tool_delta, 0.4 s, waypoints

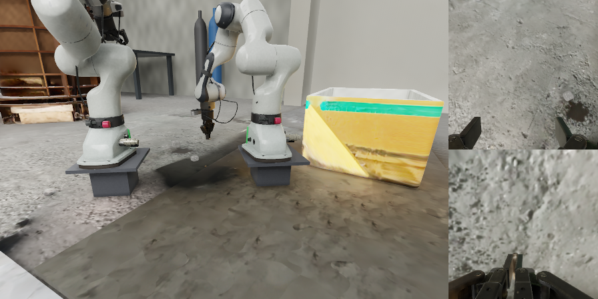R -102 382 1426, 1 100 0, 48 0 88, 7. L -527 -94 1229, -3 86 50, 100 -1 9, 88. Camera 435, 0 31 95, 100 0 0

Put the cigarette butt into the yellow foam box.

R415525387500501513493 L500500500
